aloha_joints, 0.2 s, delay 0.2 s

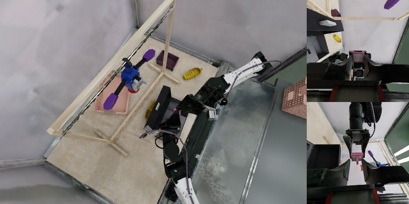R joints 53 49 30 22 -22 -85, 182 -12 296, 26 96 5, 5 -6 100, 41. L joints -41 54 40 7 20 -88, 192 18 302, 49 -87 -8, 4 -7 100, 40. Camera 206 209 1007, 14 -27 -95, -89 -46 0
[-0.708, 0.935, 0.706, 0.130, 0.350, -1.540, 0.45, 0.916, 0.858, 0.516, 0.392, -0.390, -1.480, 0.47]

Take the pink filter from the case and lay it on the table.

[-0.699, 0.939, 0.707, 0.122, 0.357, -1.537, 0.00, 0.916, 0.857, 0.527, 0.376, -0.390, -1.485, 0.00]
